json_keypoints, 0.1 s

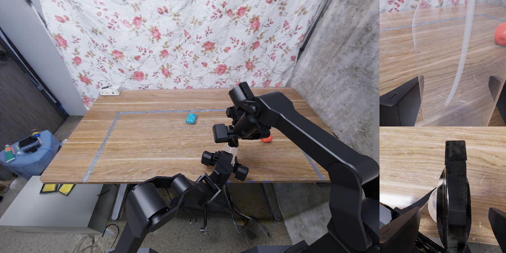R 377 -134 191, 37 4 -93, 10 -100 -1, 59. L 382 -129 66, 86 -45 -24, -47 -88 -1, 53. Camera 10 33 644, 69 1 -72, -1 -100 -2
{"right": {"points": [333.2, -139.4, 302.5, 373.4, -94.9, 191.2, 381.1, -173.9, 190.8]}, "left": {"points": [279.3, -75.2, 94.8, 365.5, -161.6, 65.8, 399.5, -97.0, 66.4]}}

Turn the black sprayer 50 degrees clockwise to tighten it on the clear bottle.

{"right": {"points": [334.3, -139.4, 300.4, 374.7, -97.6, 189.1, 381.9, -171.3, 188.7]}, "left": {"points": [279.2, -75.4, 94.7, 375.0, -143.8, 66.1, 390.1, -115.1, 66.4]}}
